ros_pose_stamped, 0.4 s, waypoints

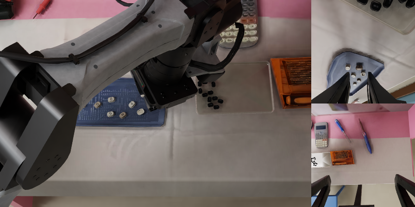R 278 -359 303, 48 1 -87, -1 -100 -2, 98. L 291 32 31, -12 24 -96, -89 -45 0, 29. Camera -6 -1 835, 34 3 -94, 1 -100 -3
right_pose: {position: {x: 0.2779, y: -0.3588, z: 0.3026}, orientation: {x: -0.968, y: 0.009, z: -0.250, w: 0.006}}
right_gripper: {position: 0.0982}
left_pose: {position: {x: 0.2910, y: 0.0320, z: 0.0315}, orientation: {x: -0.843, y: 0.520, z: 0.118, w: 0.072}}
left_gripper: {position: 0.0286}

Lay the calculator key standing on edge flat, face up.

right_pose: {position: {x: 0.2779, y: -0.3588, z: 0.3027}, orientation: {x: -0.968, y: 0.009, z: -0.250, w: 0.006}}
left_pose: {position: {x: 0.2912, y: 0.0310, z: 0.0235}, orientation: {x: -0.843, y: 0.520, z: 0.121, w: 0.072}}
left_gripper: {position: 0.0178}
